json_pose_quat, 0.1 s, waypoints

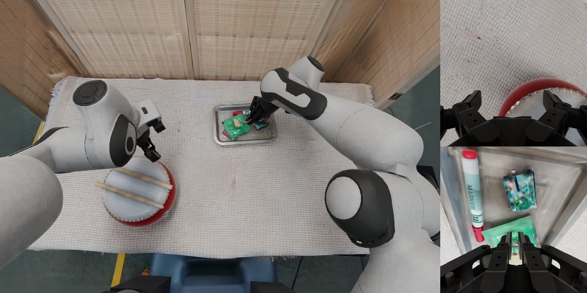R 687 -124 56, -13 48 -87, -96 -27 0, 9. L 503 213 175, 7 -11 -99, -83 -56 0, 85. Camera 219 -14 889, 38 1 -92, 5 -100 2
{"right": {"position": [0.687, -0.124, 0.056], "rotation": [0.157, -0.770, 0.583, 0.204], "gripper": 0.009}, "left": {"position": [0.503, 0.213, 0.175], "rotation": [0.031, 0.881, -0.469, 0.057], "gripper": 0.085}}

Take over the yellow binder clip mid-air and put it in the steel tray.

{"right": {"position": [0.687, -0.123, 0.056], "rotation": [0.155, -0.773, 0.580, 0.203], "gripper": 0.000}, "left": {"position": [0.504, 0.213, 0.175], "rotation": [0.030, 0.881, -0.469, 0.055]}}
